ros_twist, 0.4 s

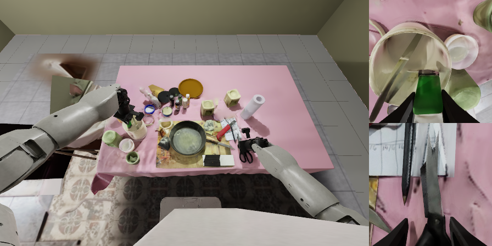R 468 -314 27, 33 7 -94, 17 -99 -1, 47. L 563 376 180, -15 8 -99, -93 33 17, 29. Base. Head 0 62. Camera 157 62 930, 46 -1 -89, -1 -100 1

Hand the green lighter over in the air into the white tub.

right_twist: {linear: {x: 0.006, y: -0.014, z: -0.018}, angular: {x: -0.02, y: 0.00, z: -0.01}}
right_gripper: {position: 0.048}
left_twist: {linear: {x: -0.026, y: 0.011, z: -0.167}, angular: {x: 0.03, y: 0.06, z: 0.00}}
left_gripper: {position: 0.000}
cmd_vel: {linear: {x: 0.000, y: 0.000}, angular: {z: 0.000}}
head: {pan: 0.00, tilt: 0.00}
